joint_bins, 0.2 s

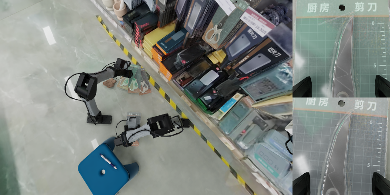R joints 111 117 76 -59 29 108, -39 26 18, 50 4 -86, 8 -100 1, 69. L joints -24 112 69 -17 5 -9, 416 107 27, 43 -28 -86, -31 -94 15, 72. Camera -108 -102 957, 31 4 -95, 5 -100 -3

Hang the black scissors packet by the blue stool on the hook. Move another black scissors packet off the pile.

128 128 128 128 128 128 187 128 128 128 128 128 127 186
